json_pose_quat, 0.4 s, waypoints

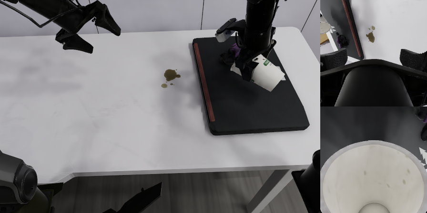R 296 -239 114, -9 -15 -98, 71 -71 4, 68. L 358 151 195, 10 -63 -77, 19 77 -60, 100. Camera -184 36 593, 62 -3 -79, -8 -100 -2
{"right": {"position": [0.296, -0.239, 0.114], "rotation": [0.053, 0.921, 0.380, -0.072], "gripper": 0.068}, "left": {"position": [0.358, 0.151, 0.195], "rotation": [0.080, 0.071, 0.939, -0.328], "gripper": 0.100}}

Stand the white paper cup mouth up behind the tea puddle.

{"right": {"position": [0.300, -0.231, 0.137], "rotation": [0.040, 0.918, 0.393, -0.036], "gripper": 0.066}}
